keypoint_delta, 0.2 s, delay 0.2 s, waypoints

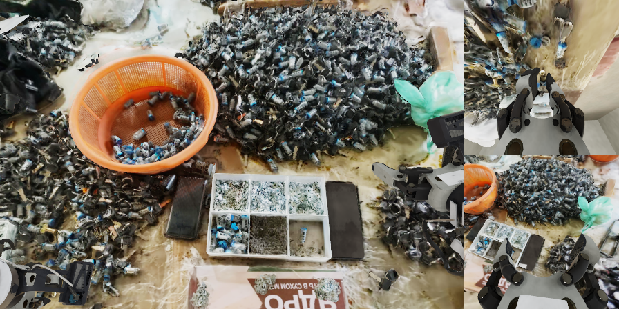R 287 486 218, -24 56 79, 96 2 27, 121. L -357 676 12, 0 100 -2, -1 -2 -100, 12. Camera 717, 0 91 41, 100 0 0

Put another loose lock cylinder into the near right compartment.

L591449518500500516499499493
